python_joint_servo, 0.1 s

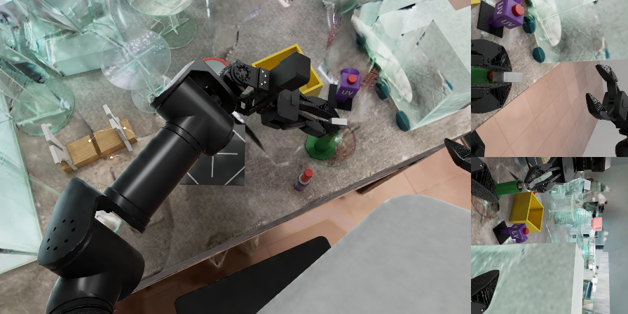R joints 49 -12 -50 -118 -32 3 58, 267 -442 185, 88 38 -28, 40 -92 1, 92. L joints -59 5 -75 -65 27 11 -61, 363 -244 140, -41 -77 -49, -89 46 1, 14. Camera 171 56 836, 28 -12 -95, -38 -92 0
right.servo_j([0.855, -0.217, -0.877, -2.068, -0.563, 0.051, 1.015])
right.gripper.move(0.092)
left.servo_j([-1.032, 0.092, -1.303, -1.136, 0.476, 0.194, -1.072])
left.gripper.move(0.014)

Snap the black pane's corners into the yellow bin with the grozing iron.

right.servo_j([0.870, -0.212, -0.877, -2.101, -0.586, 0.102, 0.999])
right.gripper.move(0.053)
left.servo_j([-1.037, 0.097, -1.300, -1.152, 0.480, 0.208, -1.071])
left.gripper.move(0.000)
